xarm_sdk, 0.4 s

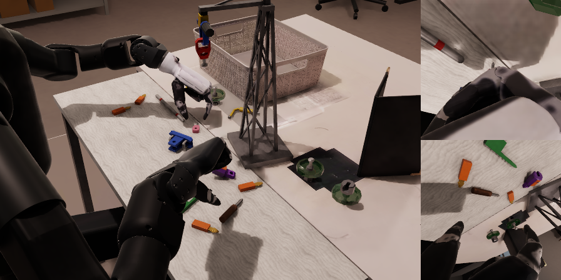R 369 -195 114, 58 4 -82, 41 85 33, 86, tips 6 72 173, 7 173 175, -12 101 122, -23 102 121, -37 101 123. L 496 141 36, -31 -49 -81, 84 -55 2, 39, tips 29 103 164, 31 165 168, 30 111 106, 50 114 101, 65 118 97. Camera 47 -779 683, 39 72 -58, 88 -48 -1
right.set_servo_cartesian([369.2, -194.7, 114.4, 157.8, 28.2, 143.0])
right.set_gripper_position(789)
right.move_thumb(6.0, 71.7, 173.0)
right.move_index(6.6, 173.2, 175.0)
right.move_middle(-12.3, 101.2, 122.1)
right.move_ring(-23.1, 101.7, 121.4)
right.move_little(-36.9, 101.0, 123.2)
left.set_servo_cartesian([496.2, 140.8, 35.7, 178.7, 35.6, 55.9])
left.set_gripper_position(345)
left.move_thumb(29.3, 102.9, 163.8)
left.move_index(30.8, 165.0, 168.1)
left.move_middle(30.1, 111.3, 106.4)
left.move_ring(49.6, 114.1, 101.2)
left.move_little(65.3, 117.7, 96.8)

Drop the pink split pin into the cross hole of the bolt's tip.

right.set_servo_cartesian([369.1, -194.7, 114.4, 157.8, 28.2, 143.0])
right.set_gripper_position(849)
right.move_thumb(6.0, 72.2, 173.0)
right.move_index(6.6, 172.3, 175.3)
right.move_middle(-12.3, 101.2, 122.0)
left.set_servo_cartesian([493.8, 133.5, 33.2, 180.3, 37.8, 56.6])
left.set_gripper_position(314)
left.move_thumb(29.3, 102.7, 163.8)
left.move_index(30.8, 165.3, 168.1)
